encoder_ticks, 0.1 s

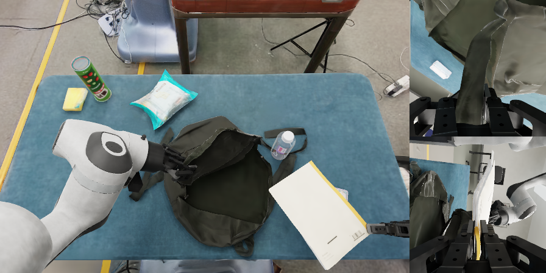R joints 1 26 -66 -131 38 55 40, 227 -400 258, 4 99 -16, -10 16 98, 6. L joints -11 -7 -1 -149 -67 128 -131, 404 30 209, -1 -74 -67, 81 39 -44, 11. Camera 207 -12 867, 40 0 -92, -3 -100 -1
2056,2348,1294,555,2481,2679,2508,6,1925,1969,2041,354,1281,3503,553,11

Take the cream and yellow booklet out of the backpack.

2063,2354,1296,576,2482,2663,2537,0,1933,1980,2047,370,1318,3495,548,0
